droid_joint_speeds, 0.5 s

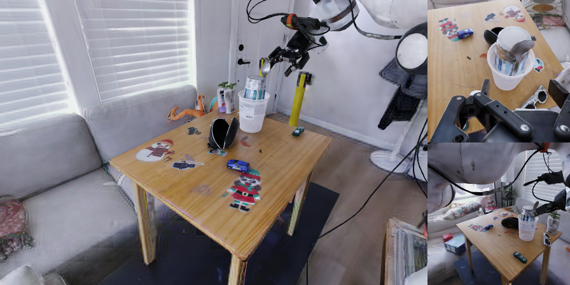R joints -32 32 -16 -63 54 75 69, 609 -280 206, 28 70 -66, 94 -35 2, 88. Camera 314 556 410, 48 -71 -51, -82 -57 1

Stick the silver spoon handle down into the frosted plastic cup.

[-0.05, 0.07, 0.01, 0.16, 0.03, -0.08, 0.06, 0.00]
